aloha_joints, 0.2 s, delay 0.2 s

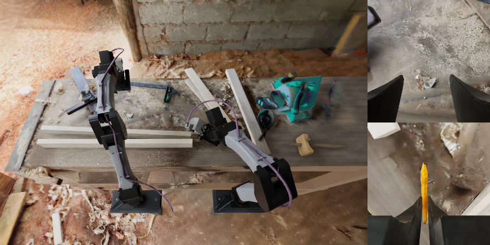R joints 24 80 50 -38 -10 -43, 263 -110 69, 28 31 -91, 91 -39 15, 7. L joints 12 131 129 -59 3 5, 516 332 130, 48 4 -88, 11 -99 1, 62. Camera -98 6 953, 46 1 -89, 0 -100 -1
[0.211, 2.288, 2.246, -1.033, 0.060, 0.085, 0.71, 0.411, 1.394, 0.879, -0.655, -0.176, -0.755, 0.08]

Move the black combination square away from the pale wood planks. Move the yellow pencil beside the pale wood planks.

[0.211, 2.288, 2.246, -1.033, 0.060, 0.085, 0.71, 0.390, 1.236, 0.860, -0.658, -0.189, -0.753, 0.00]
